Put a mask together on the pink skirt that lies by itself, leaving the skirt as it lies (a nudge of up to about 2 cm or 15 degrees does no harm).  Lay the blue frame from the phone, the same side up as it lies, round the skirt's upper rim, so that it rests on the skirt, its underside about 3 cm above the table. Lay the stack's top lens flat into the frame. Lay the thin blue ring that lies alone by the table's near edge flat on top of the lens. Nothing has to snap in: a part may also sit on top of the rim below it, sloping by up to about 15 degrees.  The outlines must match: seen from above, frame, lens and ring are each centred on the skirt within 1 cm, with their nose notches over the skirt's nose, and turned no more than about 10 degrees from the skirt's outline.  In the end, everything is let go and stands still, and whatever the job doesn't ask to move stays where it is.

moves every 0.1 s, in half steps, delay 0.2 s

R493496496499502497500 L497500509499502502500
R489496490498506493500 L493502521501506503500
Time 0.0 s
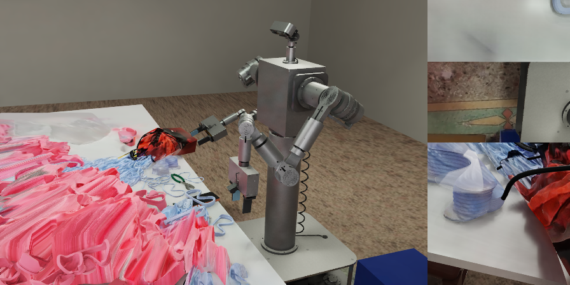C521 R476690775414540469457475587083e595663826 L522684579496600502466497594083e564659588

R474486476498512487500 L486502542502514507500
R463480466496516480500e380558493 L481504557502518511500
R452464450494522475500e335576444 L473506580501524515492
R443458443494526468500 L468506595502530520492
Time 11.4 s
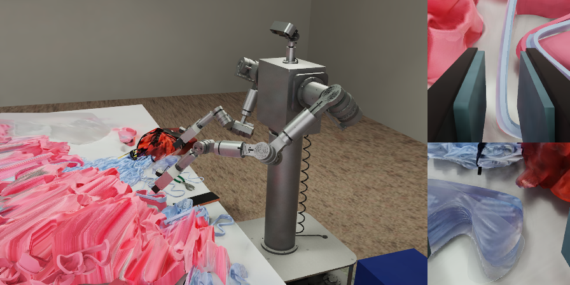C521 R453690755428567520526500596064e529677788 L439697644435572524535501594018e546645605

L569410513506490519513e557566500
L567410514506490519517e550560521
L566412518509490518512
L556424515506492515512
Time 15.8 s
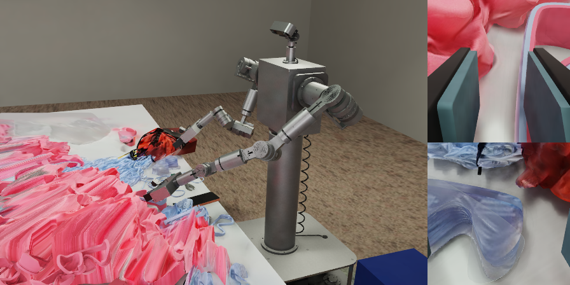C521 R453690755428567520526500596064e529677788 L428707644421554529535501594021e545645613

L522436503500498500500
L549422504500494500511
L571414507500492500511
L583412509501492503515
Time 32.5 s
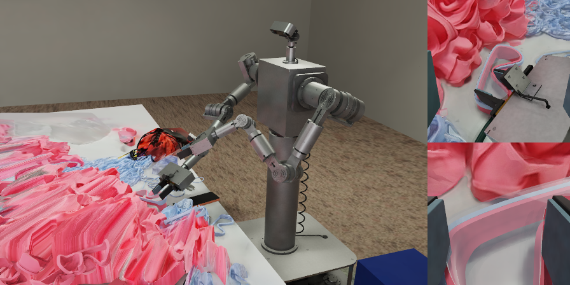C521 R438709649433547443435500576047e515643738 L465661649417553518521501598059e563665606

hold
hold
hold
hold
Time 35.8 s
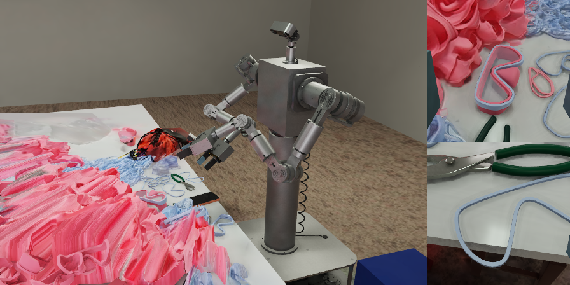C521 R485708722429559463454501589069e499659799 L465661649417553518521501598059e563665606

R474548476494500513500
R486538487497500508500
R496526494
R498514499
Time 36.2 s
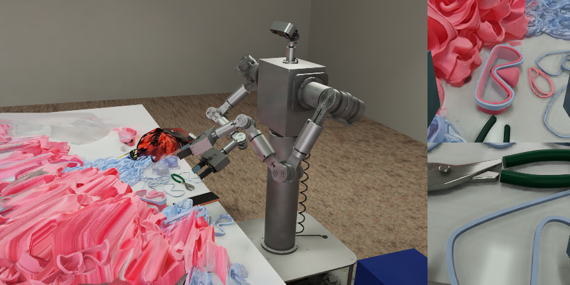C521 R479717717423550460454500589069e502662797 L465661649417553518521501598059e563665606

hold
hold
hold
R503504499
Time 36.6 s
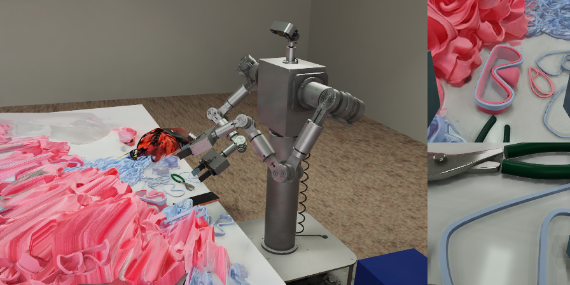C521 R479719716423550460454500589069e503663796 L465661649417553518521501598059e563665606

R503506499
R501508498
R501508498
R500506500
R500504500
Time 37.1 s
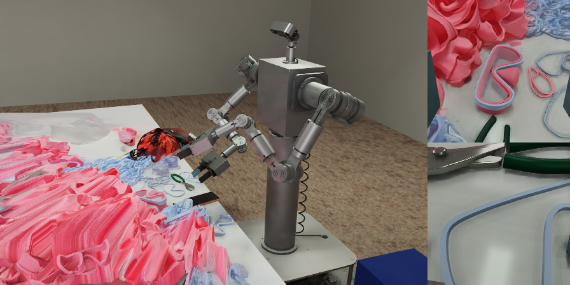C521 R479720716423550460454500589069e503663795 L465661649417553518521501598059e563665606

R500502500500500500495
R500502500500500500495
R500502500500500500494
R500500500501500498494
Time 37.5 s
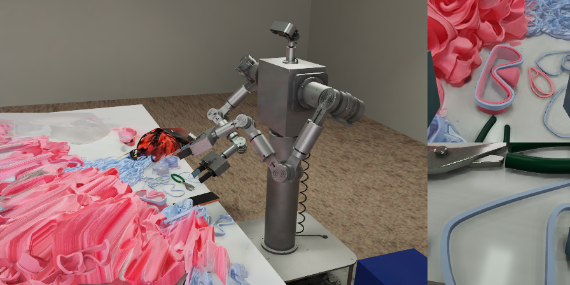C521 R479721716423549460454500589067e503663795 L465661649417553518521501598059e563665606

R500500500499500497494
R499502502498500499494
R499502502500502500494
R502502501500502500494
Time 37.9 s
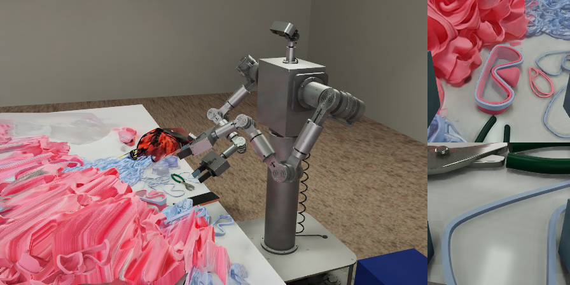C521 R479721716423549460454500589060e503663795 L465661649417553518521501598059e563665606

R503500499500500500494
R500500500500500500494
R500502500500500500494
R500502500500500500495
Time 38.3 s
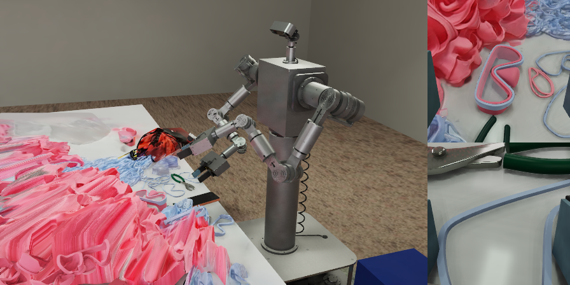C521 R479721716422549460454500589055e504663795 L465661649417553518521501598059e563665606

R502500501501500498507
hold
hold
hold
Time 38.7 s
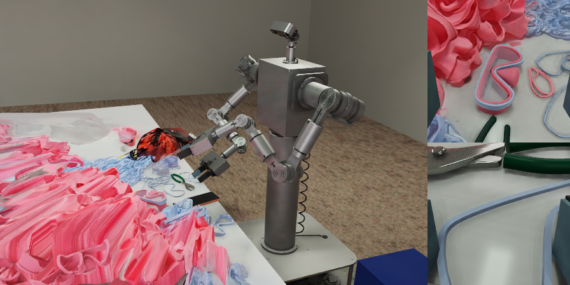C521 R479721716423549460454500589055e503663795 L465661649417553518521501598059e563665606

hold
R500490500
R500478500
R500456500
R500438500
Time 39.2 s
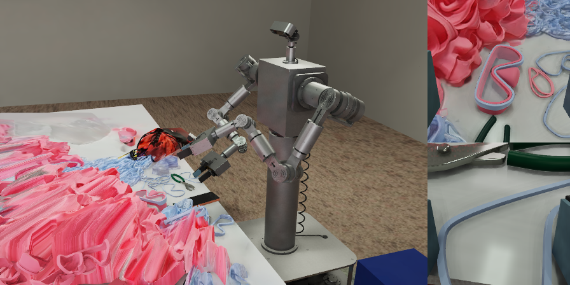C521 R480720716423550460454500589055e503663795 L465661649417553518521501598059e563665606

R496430501
R493430502e495494513
R474450514497508501500e499498521
R457470528498514499500
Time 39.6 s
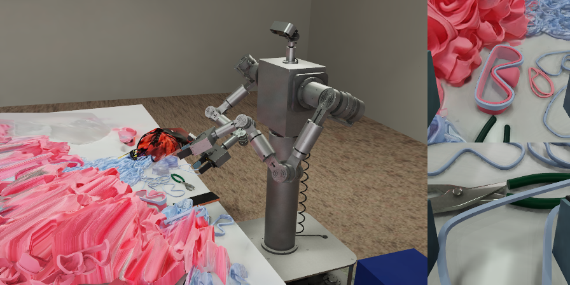C521 R479707716423550460454500589055e500660796 L465661649417553518521501598059e563665606

R446486534500516500500
R440494534500516500500
R439498536502518501500
R439496536500518500500e505502523
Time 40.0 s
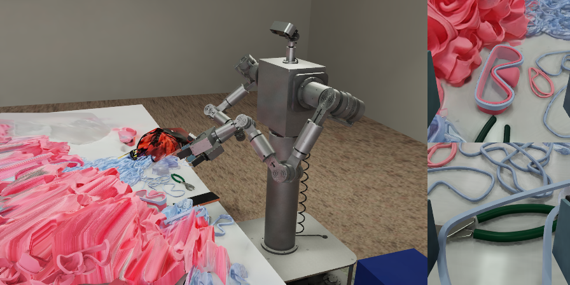C521 R470701721420550467462501593055e499659800 L465661649417553518521501598059e563665606

R442498535500516500500e507504523
R442502540500518500500
R441498537500518500500
R442498535500516500500
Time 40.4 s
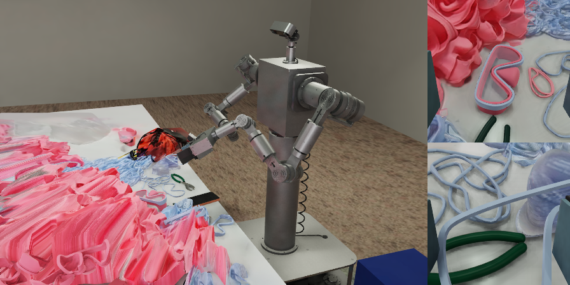C521 R457701729416550478475500597055e498658804 L465661649417553518521501598059e563665606

R450506529500514500500
R457512526500512500500
R478516514500506500500
R492518506e512512502
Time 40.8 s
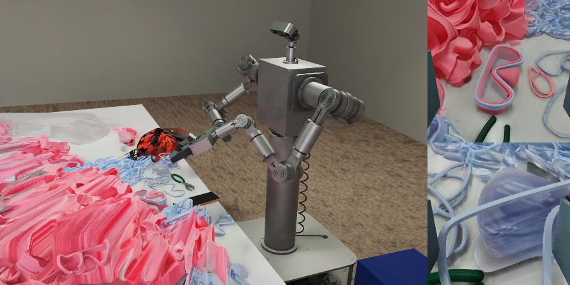C521 R446703736414550488486500599055e497656806 L465661649417553518521501598059e563665606

R499512502500500500514e513512500
R502504501500500500509
hold
hold
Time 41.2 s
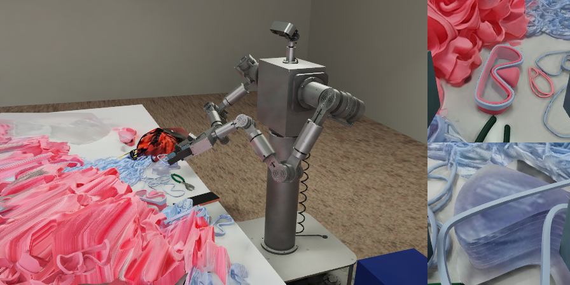C521 R444705738414550490488500599064e498657807 L465661649417553518521501598059e563665606

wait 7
R500502500
R500506500
R500506500
R500506500
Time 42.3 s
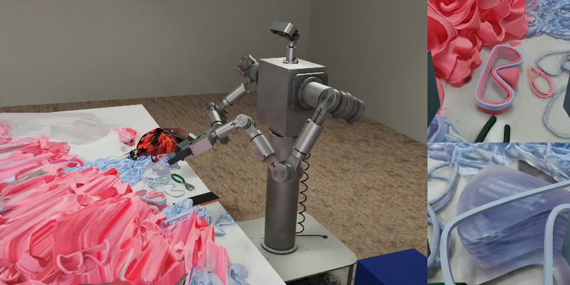C521 R444705737414550489488500599064e498657807 L465661649417553518521501598059e563665606

R500504500500500500495
R500502500500502500495
R500500500500502500494
R501500498500500500494
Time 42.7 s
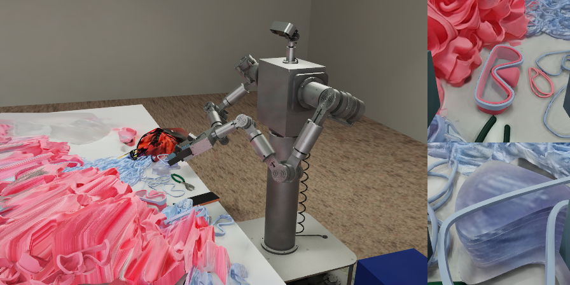C521 R444706737414550489488500599061e498657806 L465661649417553518521501598059e563665606

R500500500500500500494
R500500500500500500494
R500500500500500500494
R500500500500500500495
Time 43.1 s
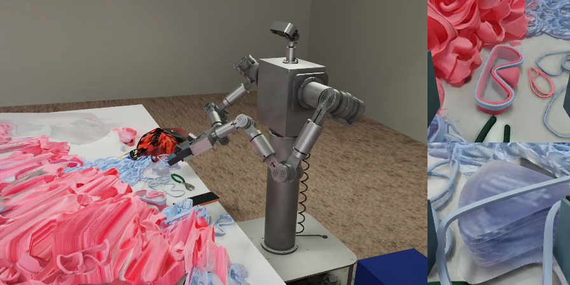C521 R444706737414550489488500599055e498657806 L465661649417553518521501598059e563665606

R500500500500500500495
R500500500500500500507
hold
hold
hold
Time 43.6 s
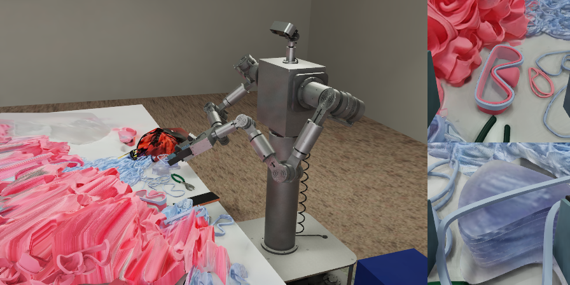C521 R444706737414550489488500599055e498657806 L465661649417553518521501598059e563665606

R500488500
R500476500
R499458477500494500500
R497446453500488500500
R495462422500482500500
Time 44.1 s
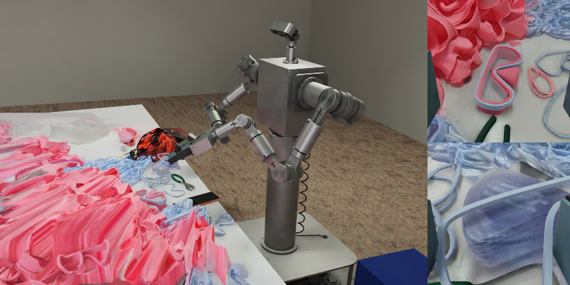C521 R444703736414550489487500599055e497657805 L465661649417553518521501598059e563665606

R495484401500478500500
R496494393499476502500e496500448
R494498392499476502500e501502448
R494500392498476499500
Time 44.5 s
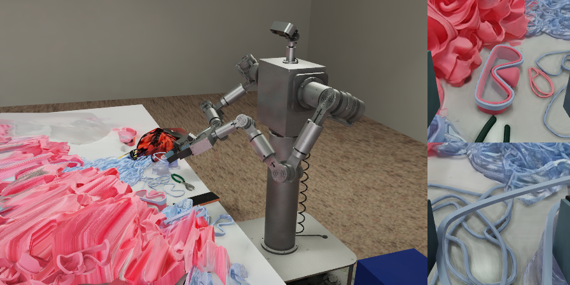C521 R443697722416550479476500597055e494653799 L465661649417553518521501598059e563665606

R494498392500476500500
R494496392500476500500
R495496391499476502500
R494498392499476502500e512496441
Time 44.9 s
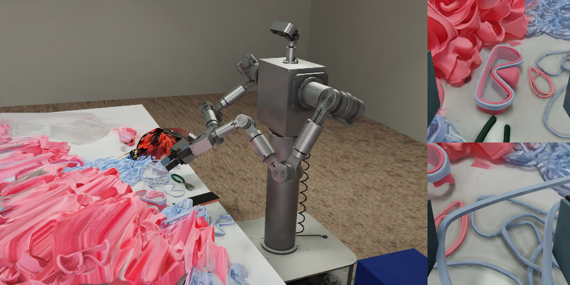C521 R442697696422550462456500590055e493652786 L465661649417553518521501598059e563665606

R496498393500476500500e518498441
R497502396500478500500
R496502395500478500500
R496510406500484500500
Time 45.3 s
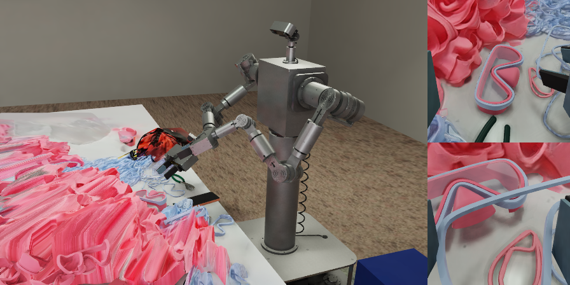C521 R441698673430550449441500580055e495649773 L465661649417553518521501598059e563665606

R497516416499492502500e552498414
R501516441e551502431
R503514465
R501508484
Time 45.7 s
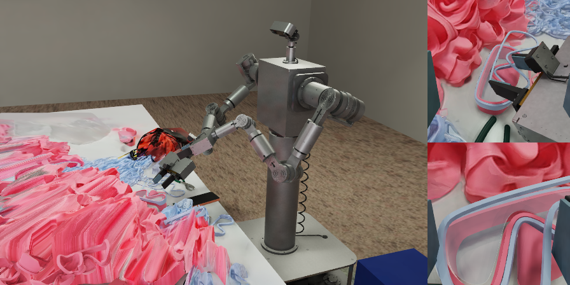C521 R440700654436550442433500574054e501647757 L465661649417553518521501598059e563665606

R502502494
hold
hold
hold
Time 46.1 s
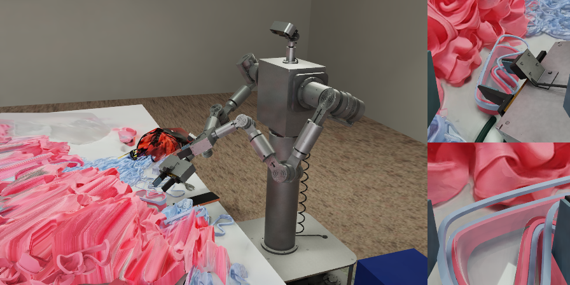C521 R440701652435550442433500574054e506646751 L465661649417553518521501598059e563665606

R496506494
R493514489
R495524490
R495532490
R498526493
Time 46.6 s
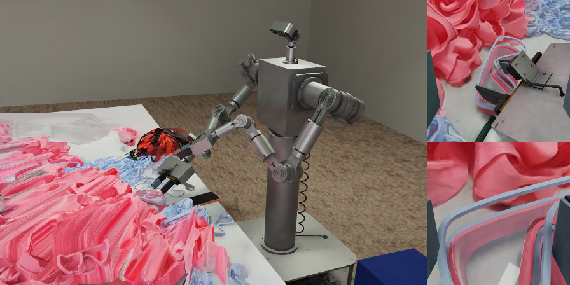C521 R439704650436550442433500574054e509646748 L465661649417553518521501598059e563665606

R496512494
R494510500503498505500
R492502504503498505500
hold
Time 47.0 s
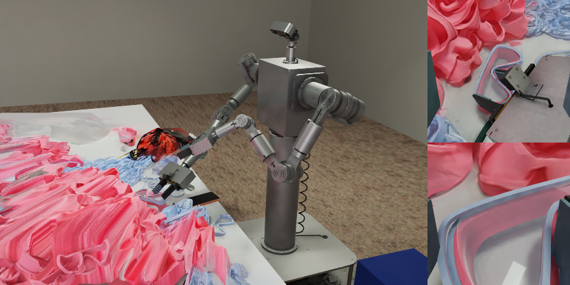C521 R439709649436550441433502574054e514645742 L465661649417553518521501598059e563665606

hold
hold
hold
R500500500500500500514
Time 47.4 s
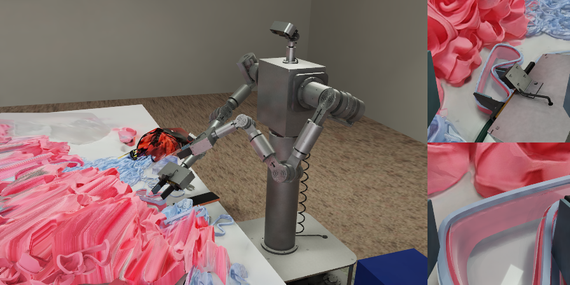C521 R439709649436549441433500574054e514645741 L465661649417553518521501598059e563665606

R500500500500500500510
hold
hold
hold
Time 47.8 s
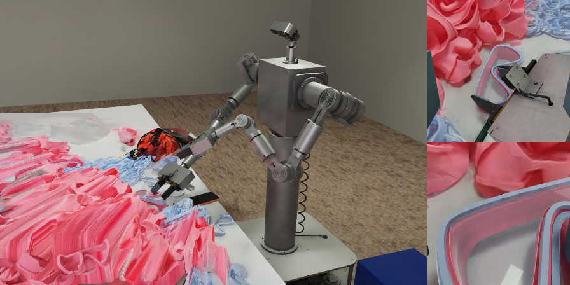C521 R439709649436549441433500574065e514645741 L465661649417553518521501598059e563665606

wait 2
R503490503
R506482506
R517476525500504494500e376442568
R523444527e315408598
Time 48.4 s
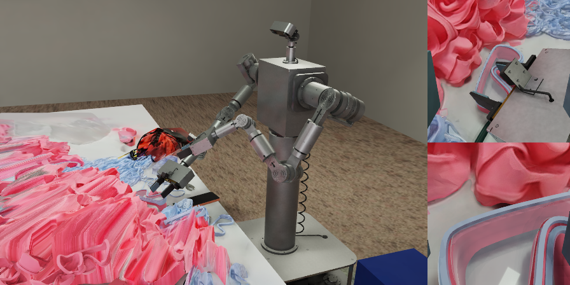C521 R439707649436549441432500573064e518648742 L465661649417553518521501598059e563665606

R526424568509500499500e256378645
R533404596511498499500e212346683
R554396596511492499500e185300701
R575412604514484496500e189260701
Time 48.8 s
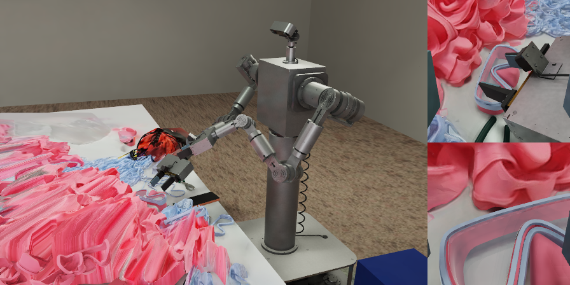C521 R438698655437549439432503573064e521657749 L465661649417553518521501598059e563665606

R577454610519484494500e236248674
R556492627523488493500e305262645
R519508612520496496500e391316596
R496490549506500500500e457378540
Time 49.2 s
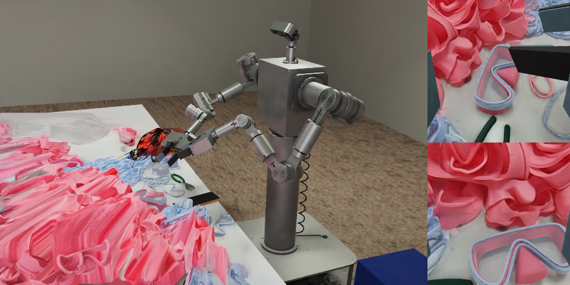C521 R446677666442549434426503567064e493653773 L465661649417553518521501598059e563665606

R501488509e478400509
R499496502e480400502
Re480400502
Re480400502
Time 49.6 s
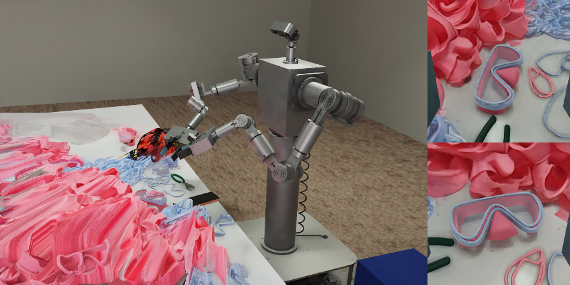C521 R447676676444553437426500567064e484644785 L465661649417553518521501598059e563665606

Re481400500
Re480400502
Re480400502
Re481400500
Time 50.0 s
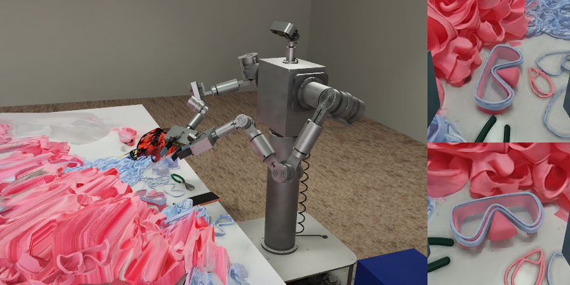C521 R447676676444553437426500567064e484644785 L465661649417553518521501598059e563665606

Re481400500
Re480400502
Re481400500
Re481400500
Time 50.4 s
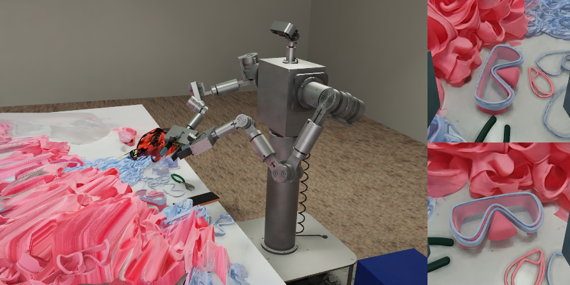C521 R447676676444553437426500567064e484644785 L465661649417553518521501598059e563665606

Re481402500
Re481400500
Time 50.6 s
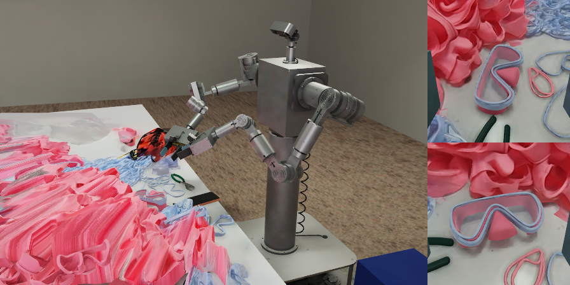C521 R447676676444553437426500567064e484644785 L465661649417553518521501598059e563665606

done
